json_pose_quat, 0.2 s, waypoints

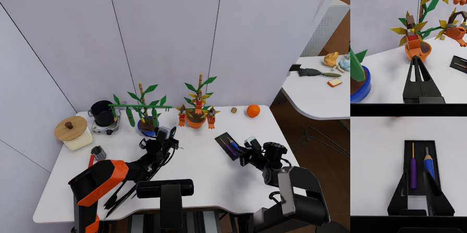R 320 -317 66, 76 42 -50, 49 -87 1, 22. L 373 -20 172, 89 -46 -6, -46 -89 1, 0. Camera -88 -18 814, 64 -1 -77, -2 -100 -1
{"right": {"position": [0.320, -0.317, 0.066], "rotation": [0.123, -0.838, -0.219, -0.485], "gripper": 0.022}, "left": {"position": [0.373, -0.020, 0.172], "rotation": [0.165, 0.709, -0.171, 0.664], "gripper": 0.000}}

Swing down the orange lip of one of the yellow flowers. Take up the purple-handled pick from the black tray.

{"right": {"position": [0.319, -0.318, 0.065], "rotation": [0.123, -0.837, -0.219, -0.486], "gripper": 0.021}, "left": {"position": [0.373, -0.020, 0.171]}}
